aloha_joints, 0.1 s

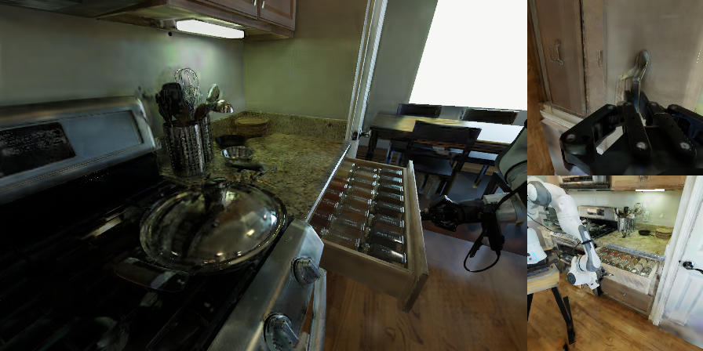R joints -42 58 -10 -110 94 111 -76, 477 -288 -119, 74 49 -47, 38 27 88, 14. Camera 196 483 358, 79 -42 -46, -47 -88 -1
[-0.730, 1.004, -0.175, -1.911, 1.645, 1.944, -1.318, 0.16]

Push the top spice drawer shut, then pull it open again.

[-0.785, 0.992, -0.239, -1.938, 1.574, 1.908, -1.338, 0.00]
